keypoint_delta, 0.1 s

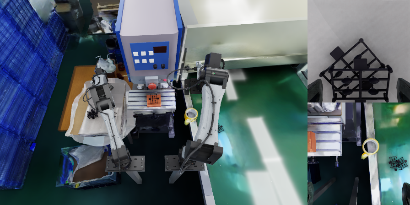R 199 629 455, 0 89 46, 100 0 0, 98. L -377 1007 687, -21 97 14, 57 0 82, 81. Camera 1106, -1 85 52, 100 1 0

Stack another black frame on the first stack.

R500500500 L500503500503498505496499499
